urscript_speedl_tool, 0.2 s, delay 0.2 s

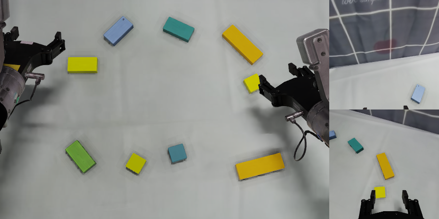R 198 767 251, -29 67 68, 92 1 38, 53. L -239 719 312, 8 60 79, 99 3 -12, 71. Camera 865, -2 97 24, 100 2 0

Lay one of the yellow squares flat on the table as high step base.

speedl(in_tool([-0.022, -0.012, 0.018, 0.01, 0.01, -0.04]), a=5) # right
rq_move(66) # right
speedl(in_tool([0.000, 0.000, 0.000, 0.00, 0.00, 0.00]), a=5) # left
rq_move(0) # left
